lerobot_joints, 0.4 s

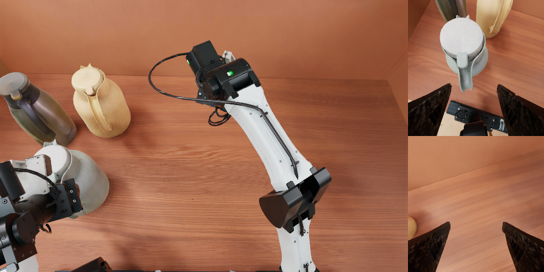R joints 32 123 138 -83 27 47, 442 -69 269, 53 -21 -82, -36 -93 1, 93. L joints 26 48 67 -76 7 7, 175 317 265, 55 14 -83, 29 -96 3, 75. Camera 0 7 840, 50 -2 -87, 0 -100 2
{"right_j1.pos": 31.8, "right_j2.pos": 123.1, "right_j3.pos": 138.3, "right_j4.pos": -82.6, "right_j5.pos": 26.8, "right_j6.pos": 46.7, "right_grip.pos": 99, "left_j1.pos": 26.3, "left_j2.pos": 47.9, "left_j3.pos": 66.8, "left_j4.pos": -75.8, "left_j5.pos": 6.8, "left_j6.pos": 7.2, "left_grip.pos": 80}

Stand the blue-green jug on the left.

{"right_j1.pos": 31.8, "right_j2.pos": 123.1, "right_j3.pos": 138.3, "right_j4.pos": -82.6, "right_j5.pos": 26.8, "right_j6.pos": 46.7, "right_grip.pos": 100, "left_j1.pos": 26.6, "left_j2.pos": 48.4, "left_j3.pos": 67.7, "left_j4.pos": -77.0, "left_j5.pos": 4.8, "left_j6.pos": 7.2, "left_grip.pos": 80}
